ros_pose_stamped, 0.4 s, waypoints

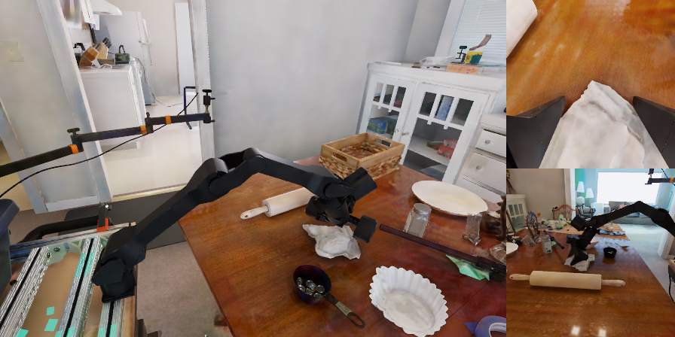R 601 5 23, 51 29 -81, 49 -87 0, 85. Camera 151 -478 524, 30 84 -46, 94 -33 1
pose: {position: {x: 0.6012, y: 0.0045, z: 0.0231}, orientation: {x: -0.920, y: -0.243, z: -0.297, w: 0.078}}
gripper: {position: 0.0850}

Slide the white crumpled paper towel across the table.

pose: {position: {x: 0.5786, y: 0.0071, z: 0.0222}, orientation: {x: -0.931, y: -0.246, z: -0.259, w: 0.068}}
gripper: {position: 0.0860}
